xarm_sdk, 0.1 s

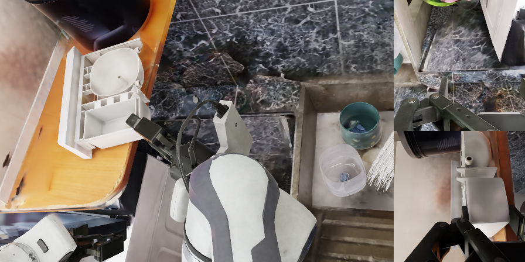R 413 172 703, 50 87 3, 0 4 -100, 52. L 241 274 589, 46 1 -89, 1 100 2, 88. Camera 165 -197 1218, 39 41 -83, 17 -91 -37
right.set_servo_cartesian([413.2, 172.1, 703.5, -88.3, 1.2, -29.9])
right.set_gripper_position(496)
left.set_servo_cartesian([240.8, 273.6, 589.2, 179.0, 27.3, 179.0])
left.set_gripper_position(844)

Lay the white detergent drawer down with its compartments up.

right.set_servo_cartesian([412.5, 172.4, 702.3, -88.7, 1.1, -29.6])
right.set_gripper_position(106)
left.set_gripper_position(850)
